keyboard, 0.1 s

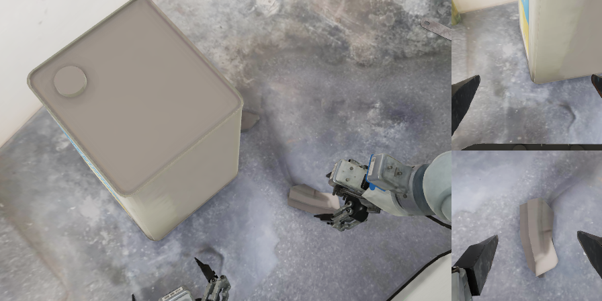R 175 1037 262, -49 85 17, 33 0 94, 78. L -90 881 102, -41 60 69, 86 0 51, 101. Camera 1102, 0 95 32, 100 0 0

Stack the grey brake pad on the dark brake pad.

R> a3 f11 w1 x12
